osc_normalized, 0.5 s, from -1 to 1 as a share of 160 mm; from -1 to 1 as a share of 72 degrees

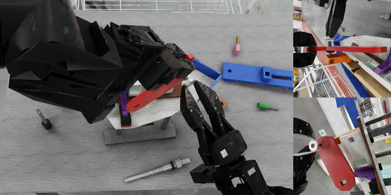R 423 -156 293, 87 42 26, -48 84 25, 27. L 458 -137 344, 40 -59 -70, 85 52 5, 9. Camera 153 3 867, 40 -10 -91, -6 -99 8

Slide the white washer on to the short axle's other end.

[0.015, 0.009, -0.004, -0.009, 0.011, 0.000, 1.00, -0.007, -0.007, -0.007, -0.001, 0.003, -0.003, 1.00]
